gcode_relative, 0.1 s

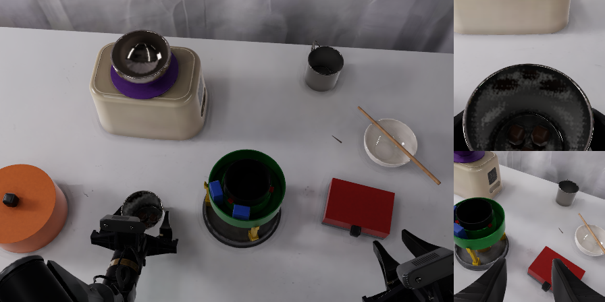R 187 -212 335, 79 33 -52, 42 -91 7, 36. L 291 194 62, 87 -4 -49, -4 -100 0, 86. Camera 5 6 981, 43 3 -90, 7 -100 0

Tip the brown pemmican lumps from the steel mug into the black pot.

T1 G91 G1 X0.0 Y0.0 Z0.0 A0.0 B0.0 C0.0 S37.2
T2 G91 G1 X-1.0 Y-0.3 Z-0.7 A0.0 B0.0 C-0.3 S70.3
